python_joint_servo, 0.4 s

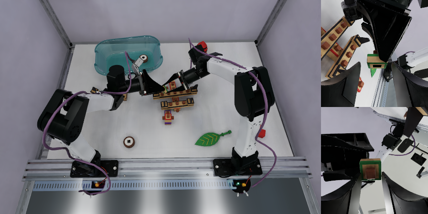R joints 21 114 83 -43 -62 74, 305 -7 173, -21 87 -44, -75 -43 -50, 31. L joints -23 96 41 43 50 -51, 305 19 169, 29 -95 -13, -44 -25 86, 51. Camera -165 17 872, 48 0 -88, -1 -100 -1
right.servo_j([0.364, 1.994, 1.452, -0.755, -1.089, 1.285])
right.gripper.move(0.031)
left.servo_j([-0.398, 1.667, 0.710, 0.751, 0.869, -0.895])
left.gripper.move(0.051)

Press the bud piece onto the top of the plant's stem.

right.gripper.move(0.018)
left.servo_j([-0.400, 1.672, 0.708, 0.757, 0.865, -0.898])
left.gripper.move(0.052)
